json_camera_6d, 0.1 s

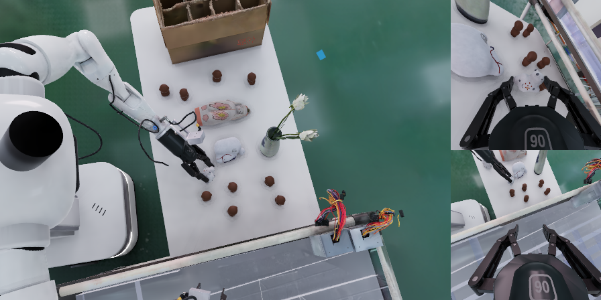R -39 383 929, 20 -27 94, 98 13 -17, 63. L -60 92 1296, 68 65 33, -20 60 -77, 77. Camera 1333, 0 -24 -97
{"right": {"position": [-0.039, 0.383, 0.929], "rotation": [0.080, -0.955, -0.286, 0.977, 0.131, -0.165], "gripper": 0.063}, "left": {"position": [-0.060, 0.092, 1.296], "rotation": [0.701, -0.461, -0.544, -0.204, 0.602, -0.772], "gripper": 0.077}}

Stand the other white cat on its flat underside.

{"right": {"position": [-0.039, 0.383, 0.929], "rotation": [0.080, -0.955, -0.287, 0.978, 0.131, -0.165], "gripper": 0.064}, "left": {"position": [-0.082, 0.085, 1.300], "rotation": [0.596, -0.454, -0.663, -0.259, 0.672, -0.694], "gripper": 0.037}}
